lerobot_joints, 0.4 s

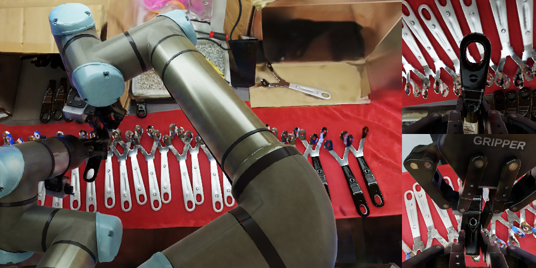R joints 121 -60 76 -92 -79 41, 439 258 151, -30 6 -95, 20 98 0, 25. L joints 83 -107 146 -159 -99 1, 407 266 152, 48 -20 -86, 20 97 -12, 27. Camera 147 8 892, 36 1 -93, 2 -100 0
{"right_j1.pos": 120.6, "right_j2.pos": -60.4, "right_j3.pos": 76.2, "right_j4.pos": -92.5, "right_j5.pos": -78.5, "right_j6.pos": 41.2, "right_grip.pos": 28, "left_j1.pos": 83.1, "left_j2.pos": -107.2, "left_j3.pos": 145.8, "left_j4.pos": -159.3, "left_j5.pos": -98.8, "left_j6.pos": 1.3, "left_grip.pos": 31}

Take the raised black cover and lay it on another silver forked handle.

{"right_j1.pos": 120.6, "right_j2.pos": -60.4, "right_j3.pos": 76.2, "right_j4.pos": -92.3, "right_j5.pos": -78.6, "right_j6.pos": 41.2, "right_grip.pos": 0, "left_j1.pos": 82.9, "left_j2.pos": -108.1, "left_j3.pos": 145.9, "left_j4.pos": -158.9, "left_j5.pos": -98.4, "left_j6.pos": 0.5, "left_grip.pos": 45}
